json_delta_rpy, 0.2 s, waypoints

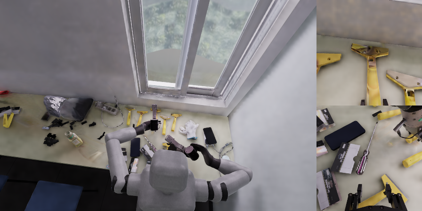R 305 3 126, 35 62 -71, 87 -50 0, 47. L 564 105 23, 55 -1 -84, 10 -99 8, 37. Camera -99 48 1328, 54 3 -84, 8 -100 1

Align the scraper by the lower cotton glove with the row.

{"right": {"position": {"x": 0.2, "y": 0.0, "z": 0.0}, "rotation": {"roll": 0.0, "pitch": 0.0, "yaw": 0.1}}, "left": {"position": {"x": -27.3, "y": 5.0, "z": 45.0}, "rotation": {"roll": 0.1, "pitch": -0.2, "yaw": 0.3}, "grip": 0.54}}
